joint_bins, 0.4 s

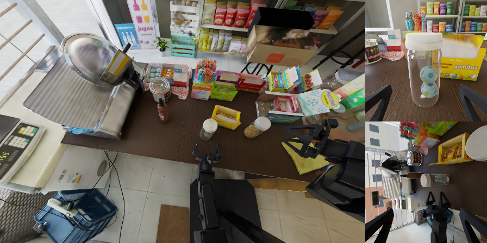R joints -21 1 45 -138 -17 -89 88, 317 1 307, 55 67 -49, -16 -49 -86, 95. L joints -22 -9 7 96 8 -12 16, 344 256 92, 99 -13 2, -13 -99 -1, 98. Camera 154 397 755, 43 -1 -90, 1 -100 2

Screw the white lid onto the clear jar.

done
